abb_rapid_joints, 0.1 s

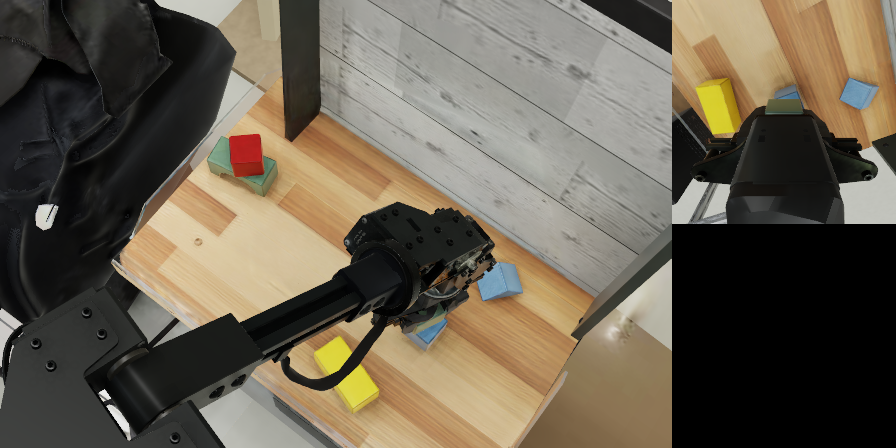R joints -16 11 25 2 55 -80, 284 -82 75, -2 1 -100, 89 -46 -2, 29. Camera 86 -132 764, 29 21 -93, 58 -82 0
MoveAbsJ [-16.4,11.4,24.8,1.6,55.3,-80.1], vmax, fine, tool0;
g_MoveTo 29.0;

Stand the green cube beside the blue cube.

MoveAbsJ [-13.3,9.6,24.0,1.6,57.4,-87.0], vmax, fine, tool0;
g_MoveTo 0.0;
